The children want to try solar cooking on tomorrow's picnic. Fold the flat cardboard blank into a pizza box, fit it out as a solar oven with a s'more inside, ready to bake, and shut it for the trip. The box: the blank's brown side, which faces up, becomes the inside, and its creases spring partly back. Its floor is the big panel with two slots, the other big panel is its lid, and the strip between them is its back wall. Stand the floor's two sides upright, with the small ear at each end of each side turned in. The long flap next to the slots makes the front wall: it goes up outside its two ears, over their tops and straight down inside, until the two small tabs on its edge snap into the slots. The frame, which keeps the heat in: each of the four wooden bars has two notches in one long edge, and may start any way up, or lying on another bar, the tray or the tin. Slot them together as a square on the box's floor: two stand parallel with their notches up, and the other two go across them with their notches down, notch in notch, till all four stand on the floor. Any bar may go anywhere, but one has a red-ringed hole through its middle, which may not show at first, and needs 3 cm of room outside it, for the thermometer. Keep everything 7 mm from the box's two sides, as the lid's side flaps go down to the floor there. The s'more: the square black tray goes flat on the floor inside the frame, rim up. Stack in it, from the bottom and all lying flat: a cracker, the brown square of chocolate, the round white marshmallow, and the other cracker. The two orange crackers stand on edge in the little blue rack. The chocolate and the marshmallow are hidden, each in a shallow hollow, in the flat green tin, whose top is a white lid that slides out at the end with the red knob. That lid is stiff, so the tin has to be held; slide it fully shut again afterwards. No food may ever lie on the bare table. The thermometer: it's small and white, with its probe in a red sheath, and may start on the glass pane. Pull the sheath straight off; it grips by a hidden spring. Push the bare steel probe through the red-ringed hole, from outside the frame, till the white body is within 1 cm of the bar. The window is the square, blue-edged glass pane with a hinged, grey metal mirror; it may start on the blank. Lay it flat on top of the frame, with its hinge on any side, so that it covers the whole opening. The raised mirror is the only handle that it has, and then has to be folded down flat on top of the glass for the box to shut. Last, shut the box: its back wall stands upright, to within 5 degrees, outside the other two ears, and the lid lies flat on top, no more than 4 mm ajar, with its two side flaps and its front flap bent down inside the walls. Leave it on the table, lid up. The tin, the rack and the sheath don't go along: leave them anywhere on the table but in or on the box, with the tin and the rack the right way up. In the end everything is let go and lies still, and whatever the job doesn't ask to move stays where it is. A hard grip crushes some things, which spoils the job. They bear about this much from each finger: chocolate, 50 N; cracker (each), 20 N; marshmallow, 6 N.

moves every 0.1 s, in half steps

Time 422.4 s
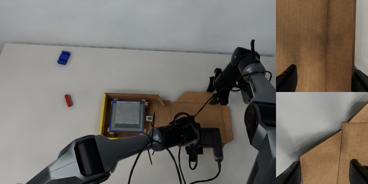C563 R568701347482598493496492400050 L550700306537592515500516401051

R503518512504506498500
R503518508
R502518506
R502516506506502498500 L498494504494502500493
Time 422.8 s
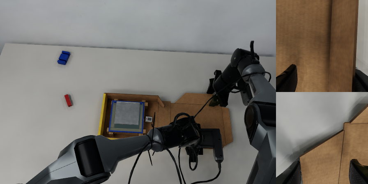C563 R567702346482598491496490401050 L550700305537592515500516401050

R505512508508502497500 L495486508488504501493
R505508516510502497500 L495478510484506499489
R505504522512502497500 L491478517480504499492
R506500528514502497500 L493486520478500499486
